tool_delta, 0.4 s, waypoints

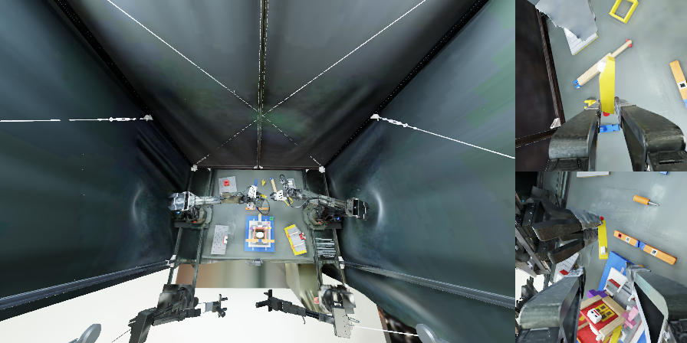R 101 968 272, -74 66 14, 66 69 30, 37. L 34 1010 294, 66 69 30, -20 54 -82, 12. Camera 1234, 1 90 43, 100 -1 0

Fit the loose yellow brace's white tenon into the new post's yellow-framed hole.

R502501546499504501501 L500500500500500500488
